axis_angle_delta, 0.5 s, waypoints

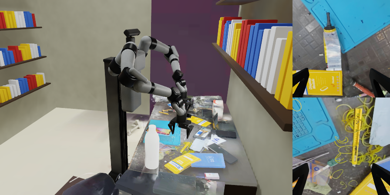R 439 -214 85, 0 0 -100, 98 -19 0, 90. L 373 100 109, -2 -8 -100, -91 41 -1, 89. Base. Camera 661 -1329 725, -34 87 -34, 93 36 0

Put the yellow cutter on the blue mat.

right position: 0.0 0.0 0.0; rotation: 0.28 0.28 -0.92 0.2; gripper: 8.9
left position: 0.0 0.0 0.0; rotation: -0.29 -0.49 0.83 0.8
base: 1.2 -0.1 -0.1
